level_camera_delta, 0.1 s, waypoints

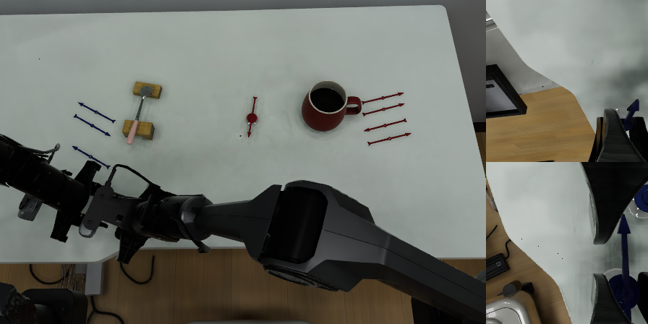R -220 817 181, -45 88 15, 32 0 95, 23. L -263 796 195, 42 90 -15, 31 1 95, 29. Camera 855, -1 94 35, 100 1 0

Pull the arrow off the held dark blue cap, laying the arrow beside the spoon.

R499500500500501501488 L503507500501502501501
